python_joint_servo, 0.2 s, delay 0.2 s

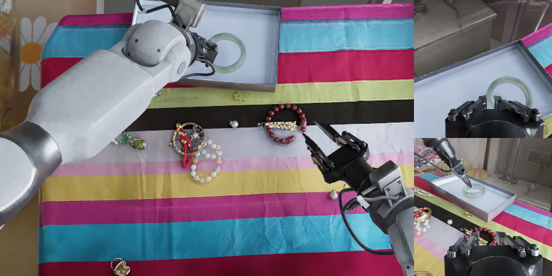R joints -67 56 26 109 17 -33 -22, 543 -192 81, 77 42 -48, 53 -85 10, 29. L joints -28 -79 89 -53 -114 30 -7, 741 -15 52, 48 -30 -82, -53 -85 0, 11. Camera 170 13 1119, 33 -1 -94, -4 -100 0
right.servo_j([-1.163, 0.978, 0.455, 1.902, 0.290, -0.576, -0.392])
right.gripper.move(0.029)
left.servo_j([-0.483, -1.385, 1.550, -0.921, -1.981, 0.527, -0.116])
left.gripper.move(0.011)

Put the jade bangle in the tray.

right.servo_j([-1.008, 0.827, 0.343, 1.807, 0.323, -0.584, -0.542])
right.gripper.move(0.028)
left.servo_j([-0.423, -1.428, 1.569, -0.821, -1.953, 0.502, -0.070])
left.gripper.move(0.000)
